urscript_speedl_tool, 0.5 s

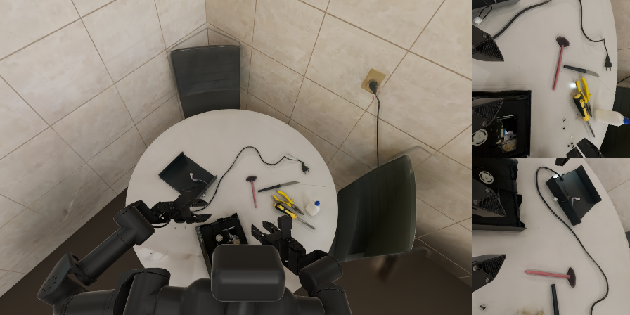R 119 1106 299, -45 65 61, 89 29 35, 49. L -105 1106 365, 70 66 27, 36 -1 -93, 49. Camera 1236, 2 87 49, 100 -2 0

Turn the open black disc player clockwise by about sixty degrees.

speedl(in_tool([-0.002, -0.004, 0.000, 0.00, 0.00, 0.00]), a=5) # right
rq_move(136) # right
speedl(in_tool([0.000, 0.001, 0.001, 0.00, 0.00, 0.00]), a=5) # left
rq_move(136) # left
